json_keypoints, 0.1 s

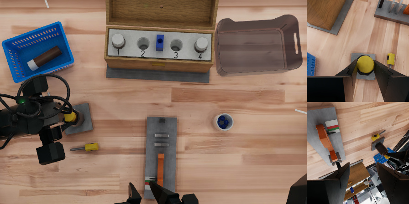R -104 28 127, 60 37 -71, -2 89 45, 44. L 50 201 86, 15 -56 -82, -96 -26 0, 26. Camera 2 1 858, 11 0 -99, 0 -100 0
{"right": {"points": [-176.1, -17.3, 211.5, -103.2, -0.9, 112.3, -104.6, 56.0, 141.2]}, "left": {"points": [31.7, 267.3, 184.4, 27.5, 194.5, 86.3, 71.7, 206.6, 86.2]}}

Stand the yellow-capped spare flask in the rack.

{"right": {"points": [-176.0, -17.5, 211.4, -103.1, -1.3, 112.1, -104.6, 56.1, 141.2]}, "left": {"points": [31.7, 267.1, 199.1, 40.0, 197.8, 101.0, 59.3, 203.1, 101.0]}}
